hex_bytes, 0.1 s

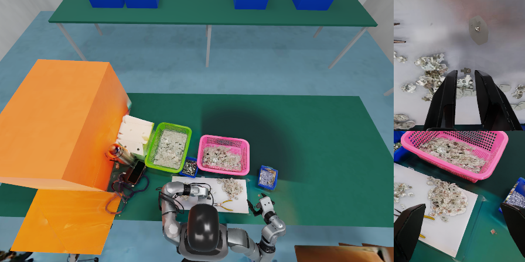R 316 950 87, -28 59 75, 93 0 35, 82. L 36 1143 116, -1 100 -2, -99 -1 12, 18. Camera 1164, 0 89 46, 100 0 0

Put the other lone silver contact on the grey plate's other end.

8008008008008008000008027FA804800800800C6C
